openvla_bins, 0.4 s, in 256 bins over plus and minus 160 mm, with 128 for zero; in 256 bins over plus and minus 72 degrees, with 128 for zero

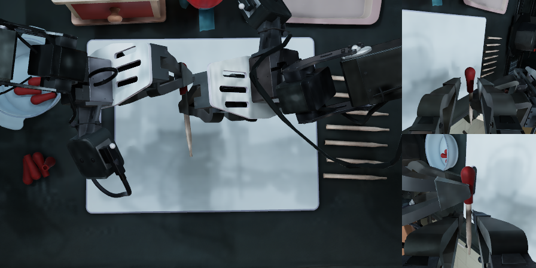R -12 -34 561, -71 9 70, 70 -2 72, 5. L -31 -67 563, 68 7 73, 73 -11 -67, 23. Camera 714, 2 -7 -100

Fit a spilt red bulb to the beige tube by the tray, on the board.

177 124 133 160 134 93 0 99 133 110 123 129 125 100
